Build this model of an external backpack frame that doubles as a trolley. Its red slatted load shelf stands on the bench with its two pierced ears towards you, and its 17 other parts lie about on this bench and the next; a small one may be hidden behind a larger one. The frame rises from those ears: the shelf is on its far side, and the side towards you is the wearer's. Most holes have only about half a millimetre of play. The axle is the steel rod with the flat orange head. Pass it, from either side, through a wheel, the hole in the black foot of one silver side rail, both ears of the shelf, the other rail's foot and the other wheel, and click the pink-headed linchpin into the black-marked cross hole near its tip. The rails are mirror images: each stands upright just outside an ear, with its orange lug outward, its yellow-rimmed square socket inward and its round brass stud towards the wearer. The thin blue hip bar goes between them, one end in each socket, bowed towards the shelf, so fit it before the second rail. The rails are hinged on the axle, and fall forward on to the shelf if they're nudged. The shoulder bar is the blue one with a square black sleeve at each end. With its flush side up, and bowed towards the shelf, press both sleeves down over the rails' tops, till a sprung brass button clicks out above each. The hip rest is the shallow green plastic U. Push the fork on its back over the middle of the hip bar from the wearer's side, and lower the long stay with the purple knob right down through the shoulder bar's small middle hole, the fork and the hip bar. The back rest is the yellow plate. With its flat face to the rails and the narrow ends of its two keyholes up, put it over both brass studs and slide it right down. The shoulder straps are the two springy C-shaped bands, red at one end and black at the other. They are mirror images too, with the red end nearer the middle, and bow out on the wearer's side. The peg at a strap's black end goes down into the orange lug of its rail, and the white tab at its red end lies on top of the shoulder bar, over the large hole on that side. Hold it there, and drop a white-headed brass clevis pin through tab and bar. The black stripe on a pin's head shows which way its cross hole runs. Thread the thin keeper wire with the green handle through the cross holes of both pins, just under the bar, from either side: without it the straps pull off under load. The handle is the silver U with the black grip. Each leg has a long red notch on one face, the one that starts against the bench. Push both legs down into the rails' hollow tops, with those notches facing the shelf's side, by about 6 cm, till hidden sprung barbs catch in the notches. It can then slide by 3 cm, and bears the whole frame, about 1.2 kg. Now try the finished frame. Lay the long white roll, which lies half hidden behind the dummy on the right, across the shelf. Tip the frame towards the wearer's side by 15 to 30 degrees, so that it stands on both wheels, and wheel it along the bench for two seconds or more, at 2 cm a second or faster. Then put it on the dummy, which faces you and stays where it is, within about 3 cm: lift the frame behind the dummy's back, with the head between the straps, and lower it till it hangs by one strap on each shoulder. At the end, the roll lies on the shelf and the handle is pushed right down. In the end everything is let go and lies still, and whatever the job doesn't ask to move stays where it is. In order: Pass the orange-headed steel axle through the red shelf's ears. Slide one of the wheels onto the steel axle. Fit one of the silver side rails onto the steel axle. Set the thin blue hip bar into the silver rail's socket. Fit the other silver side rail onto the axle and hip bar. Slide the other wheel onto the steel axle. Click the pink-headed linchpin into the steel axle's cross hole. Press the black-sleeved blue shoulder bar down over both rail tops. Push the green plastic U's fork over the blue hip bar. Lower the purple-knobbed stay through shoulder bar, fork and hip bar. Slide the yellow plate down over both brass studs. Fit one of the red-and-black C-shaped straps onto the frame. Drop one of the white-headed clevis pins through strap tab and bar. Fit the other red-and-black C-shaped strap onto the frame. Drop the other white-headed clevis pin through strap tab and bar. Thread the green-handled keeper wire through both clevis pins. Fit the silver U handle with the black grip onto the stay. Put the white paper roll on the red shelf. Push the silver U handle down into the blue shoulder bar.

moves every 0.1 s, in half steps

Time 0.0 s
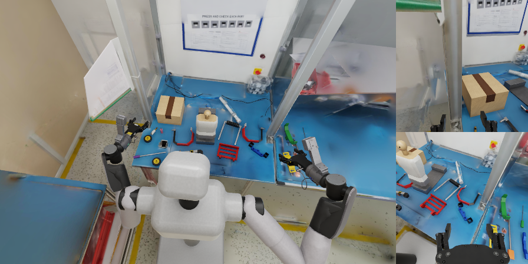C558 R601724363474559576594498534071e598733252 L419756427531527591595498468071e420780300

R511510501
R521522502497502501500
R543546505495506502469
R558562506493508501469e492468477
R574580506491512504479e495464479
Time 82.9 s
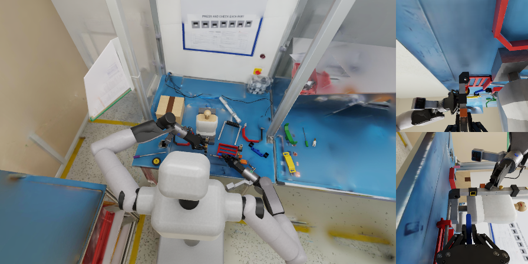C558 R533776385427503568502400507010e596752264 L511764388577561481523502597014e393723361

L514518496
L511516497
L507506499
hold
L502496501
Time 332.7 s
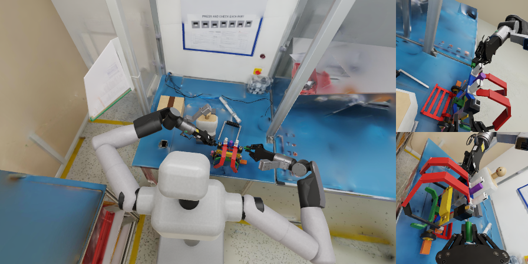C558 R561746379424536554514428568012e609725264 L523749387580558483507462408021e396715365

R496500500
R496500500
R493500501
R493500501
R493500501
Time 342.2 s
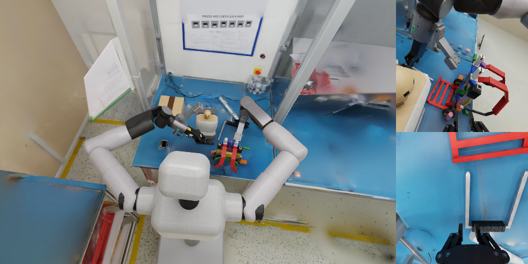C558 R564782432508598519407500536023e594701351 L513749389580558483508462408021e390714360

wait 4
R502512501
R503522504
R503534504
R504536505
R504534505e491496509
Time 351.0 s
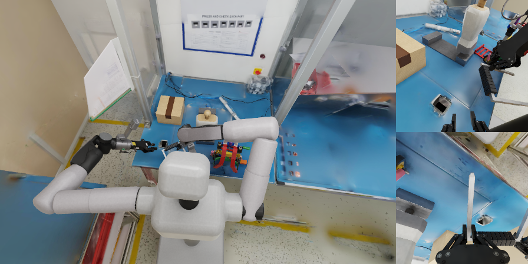C558 R479765389485594529412500453008e559667355 L442771392580557521544469415029e365709304

L525510495447498476500
L525510495444498477500
L524510493445498475500
L525508495446498473500
L522508496447496476500
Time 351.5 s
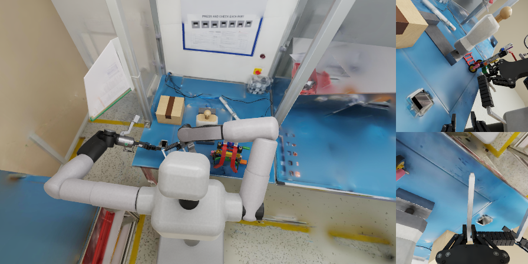C558 R479765389485594529412500453008e559667355 L448772390591541498533424444030e367714319

L516496504450494475500
L508484511452494472500
L521466507461500472500
L539452499466506475500
L541454495475508480500
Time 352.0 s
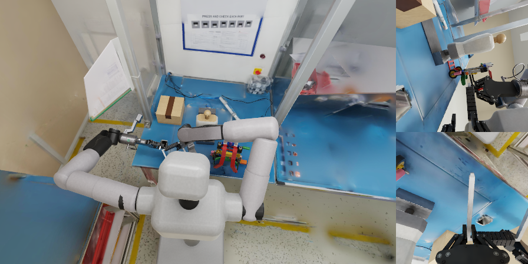C558 R479765389485594529412500453008e559667355 L454765391598516487513403477030e369718329

L530466498484506484500
L514482499493502492500
L504494500
hold
hold
L512500499
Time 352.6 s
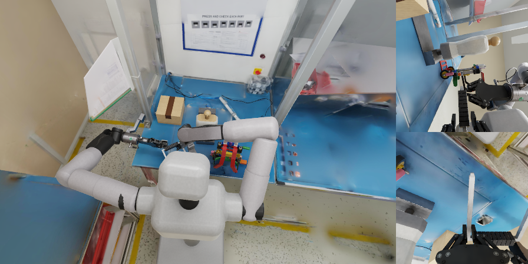C558 R479765389485594529412500453008e559667355 L457761391598510485508402482030e370719331

L524500497500504500500
L533502493
L538502493503504499500
L532500495
L531500494
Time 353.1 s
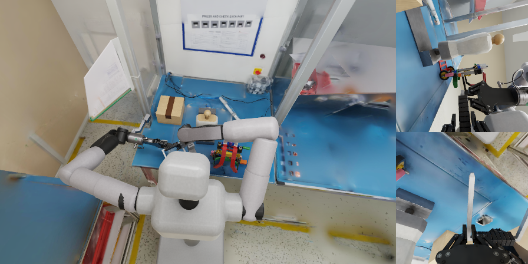C558 R479765389485594529412500453008e559667355 L464762390598511483508402481030e371720333

L523500494
L519500494
L512498499
L507498499
L503498499500502500470
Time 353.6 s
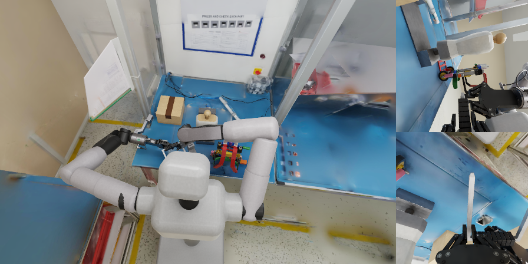C558 R479765389485594529412500453008e559667355 L467762389598511482507402481026e372720334

L502498501500502500470
L502500501500500500479
L502500501501500498479
L502500501500500500479
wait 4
R500500500500500500514
R500500500500500500512
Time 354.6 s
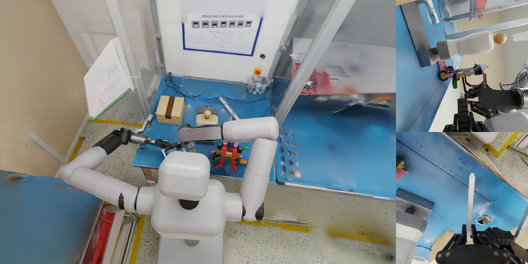C558 R479765389485594529412500453013e559667354 L467763389598511482507402482022e372720334

R500500500500500500509
hold
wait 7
R503488495
R505474491
R508456489
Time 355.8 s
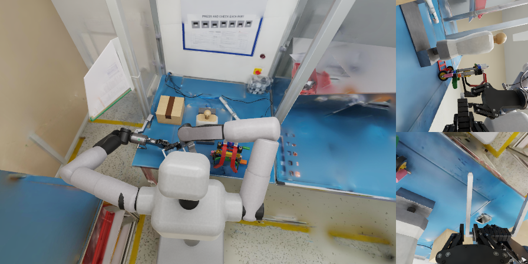C558 R479762389484594529412500453019e560666353 L467762389598511482507402482022e372720334

R510446485
R508452489
R506462489
R504480493
R503494499
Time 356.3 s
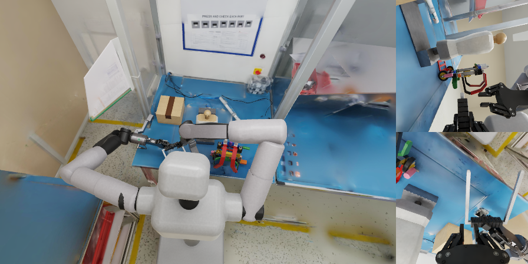C558 R480752386484594529412500453019e564662349 L467762389598511482507402482022e372720334

R503502499
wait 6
R503498499496502503500e509504500
R505494496491506509500e524510502
R507486495482514517500e545522501
R510476494474520527500e565534501
